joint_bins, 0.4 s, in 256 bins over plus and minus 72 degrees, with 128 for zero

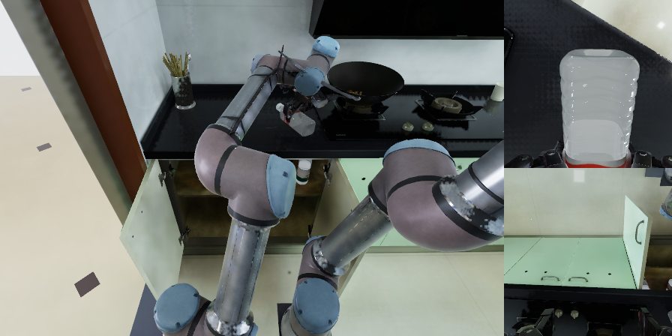R joints -20 -75 0 -11 -61 -109, 146 -548 397, 49 -11 -87, 5 99 -10, 88. L joints -116 -118 -49 -92 106 -52, 632 -192 77, 30 16 -94, -47 88 0, 59. Camera -255 -2 583, 75 -2 -66, -2 -100 1

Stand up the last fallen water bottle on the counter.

128 128 128 128 128 128 255 127 132 119 138 131 131 55
